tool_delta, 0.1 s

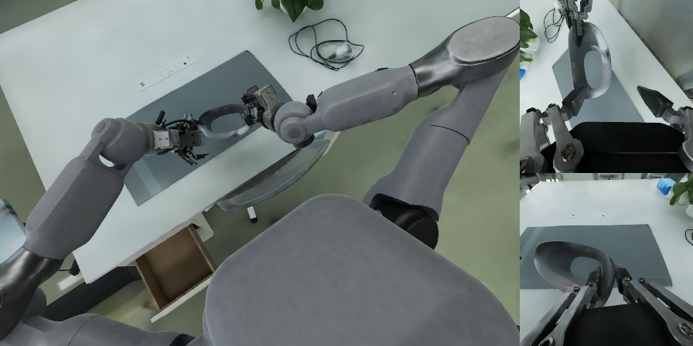R -53 749 463, -46 70 55, 74 -4 67, 26. L -168 740 352, 44 80 40, 6 42 -91, 88. Camera 915, 0 95 31, 100 0 0

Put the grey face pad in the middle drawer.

R500500500500500500474 L510495503500500503500
